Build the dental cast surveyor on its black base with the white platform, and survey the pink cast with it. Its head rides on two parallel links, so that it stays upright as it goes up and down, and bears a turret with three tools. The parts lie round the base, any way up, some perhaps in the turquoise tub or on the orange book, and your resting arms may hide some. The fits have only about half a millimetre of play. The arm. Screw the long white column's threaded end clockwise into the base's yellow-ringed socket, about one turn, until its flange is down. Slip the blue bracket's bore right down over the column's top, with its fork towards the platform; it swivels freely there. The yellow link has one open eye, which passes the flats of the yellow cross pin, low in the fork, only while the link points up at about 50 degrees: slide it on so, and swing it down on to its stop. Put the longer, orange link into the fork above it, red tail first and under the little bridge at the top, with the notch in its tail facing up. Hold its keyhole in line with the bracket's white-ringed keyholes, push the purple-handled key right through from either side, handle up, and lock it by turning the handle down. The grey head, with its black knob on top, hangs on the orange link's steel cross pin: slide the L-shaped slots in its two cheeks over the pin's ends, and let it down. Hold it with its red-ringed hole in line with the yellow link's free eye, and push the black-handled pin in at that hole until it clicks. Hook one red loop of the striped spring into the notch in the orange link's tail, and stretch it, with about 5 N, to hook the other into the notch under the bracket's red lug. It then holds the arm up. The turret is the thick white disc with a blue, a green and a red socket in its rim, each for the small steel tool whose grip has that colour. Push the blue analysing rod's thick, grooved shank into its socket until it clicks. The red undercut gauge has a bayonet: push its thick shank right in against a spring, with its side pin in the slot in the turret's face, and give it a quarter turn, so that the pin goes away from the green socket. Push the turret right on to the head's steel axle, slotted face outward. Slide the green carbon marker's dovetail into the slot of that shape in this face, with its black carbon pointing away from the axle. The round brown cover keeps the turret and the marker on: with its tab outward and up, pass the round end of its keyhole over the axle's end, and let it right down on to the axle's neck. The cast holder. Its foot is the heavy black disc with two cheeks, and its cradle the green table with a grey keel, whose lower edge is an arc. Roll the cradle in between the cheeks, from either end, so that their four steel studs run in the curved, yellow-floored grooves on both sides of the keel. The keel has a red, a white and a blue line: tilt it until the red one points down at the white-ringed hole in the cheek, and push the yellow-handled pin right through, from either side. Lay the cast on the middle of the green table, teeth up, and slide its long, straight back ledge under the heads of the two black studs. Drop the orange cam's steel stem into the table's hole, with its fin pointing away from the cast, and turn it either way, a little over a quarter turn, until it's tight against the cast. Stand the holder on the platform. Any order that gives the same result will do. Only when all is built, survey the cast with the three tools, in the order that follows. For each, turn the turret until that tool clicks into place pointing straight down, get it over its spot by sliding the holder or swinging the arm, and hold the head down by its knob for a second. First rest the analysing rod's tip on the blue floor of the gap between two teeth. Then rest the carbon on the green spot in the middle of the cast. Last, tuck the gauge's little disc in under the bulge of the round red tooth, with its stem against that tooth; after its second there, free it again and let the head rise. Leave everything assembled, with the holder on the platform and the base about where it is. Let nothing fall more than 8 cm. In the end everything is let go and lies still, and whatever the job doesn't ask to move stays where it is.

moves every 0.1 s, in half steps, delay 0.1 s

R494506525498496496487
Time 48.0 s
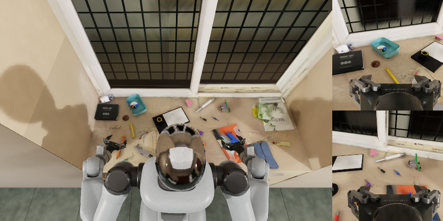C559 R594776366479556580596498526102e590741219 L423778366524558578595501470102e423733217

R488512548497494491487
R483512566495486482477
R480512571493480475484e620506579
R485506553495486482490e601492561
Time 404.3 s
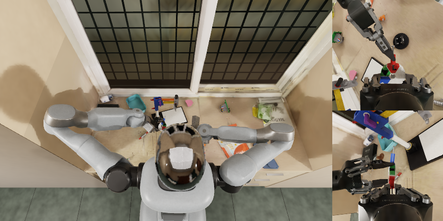C559 R496773378429562534568573509011e637708333 L494778385544587523438548437060e388665337

R498498506519486472491 L505496506483514527490
R499498509521486470491 L504494508483512527490
R498498506521486470491 L504494505483512527490
R499496509513492482491 L506494509490508515490
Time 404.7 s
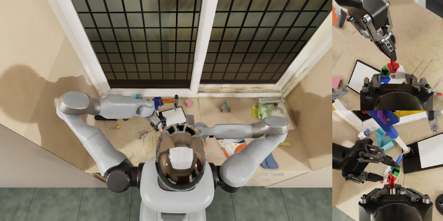C559 R495773377441572536581553527011e631706342 L493779385523597506423522441060e404655348

R500498507503498495491 L507496507
R499500504e500508497 L507496505
R499500504 L507496505
R498500506 L507496505
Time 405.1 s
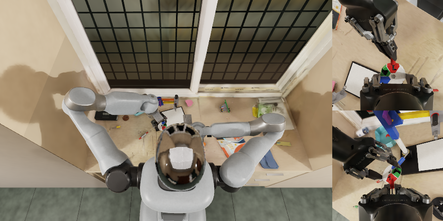C559 R495772377444574537583548530011e629705345 L494779385519598502420517442060e409653351

R498500506 L507496505
R499500504 L507496505
R499500504 L507496505
R499500504 L507496505
R499500504 L507496505
R499500504 L507496505
R499500504 L507496505
R499500504 L507496505
R498500503 L507496505
R499500502 L507496505
L507496505
L507496505
R499500502500500500514 L507496505
R499500502500500500509 L505496503
R499500502500500500507 L504496505
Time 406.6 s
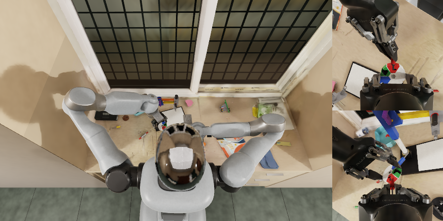C559 R495772377444574537583548530012e629705345 L494779385519598502420517442060e409654351

L491502509
L491502509
L491502509
R509488494 L491502509
R518474488 L493502507
R525466486 L494502505
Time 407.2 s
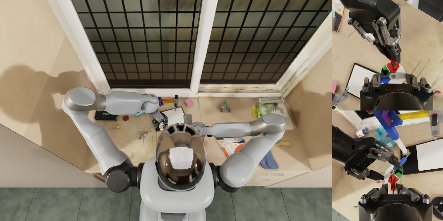C559 R496771377444574537583548529019e630704344 L495778385521598502420518442060e409653351

R526466487 L496502502
R517480493
R507492497
hold
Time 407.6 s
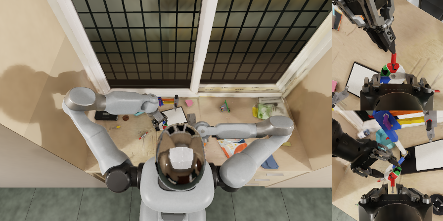C559 R500766375444574537583548530019e634701340 L495778385520598502421518442060e409653351

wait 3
R525500510503498500500
R547500520
R564500530504496501505 L514500508498494496490
R569498534504492501505 L530500513496488492490
